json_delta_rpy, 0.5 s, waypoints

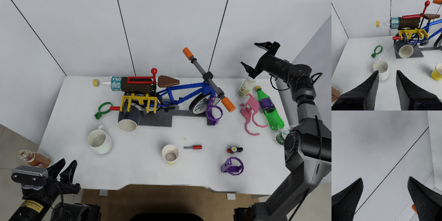R 578 -328 291, 84 39 -38, -54 50 -67, 77. L 128 293 293, 87 -11 -48, -12 -99 0, 29. Camera 1 -6 850, 49 2 -87, 3 -100 -1

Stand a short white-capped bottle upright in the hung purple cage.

{"right": {"position": {"x": -26.6, "y": -91.8, "z": -130.2}, "rotation": {"roll": 25.9, "pitch": 25.7, "yaw": -2.4}, "grip": 0.78}, "left": {"position": {"x": -0.1, "y": 0.1, "z": 0.1}, "grip": 0.30}}
